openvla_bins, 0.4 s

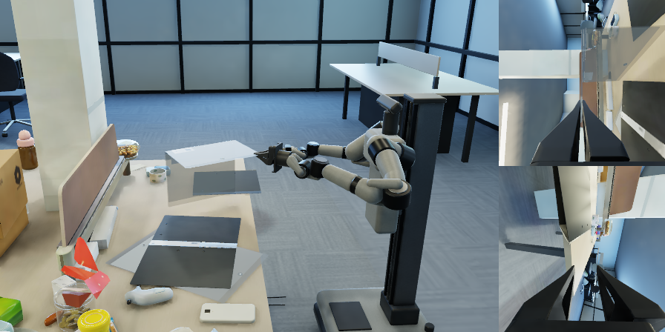R 83 -36 2326, -96 29 -5, -25 -89 -37, 36. L 28 -44 1721, -89 -16 42, 0 94 34, 2. Base. Camera 834, 0 -94 -34

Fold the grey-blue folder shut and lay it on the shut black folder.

128 128 128 128 128 128 101 128 122 151 127 180 147 0 128 128 128
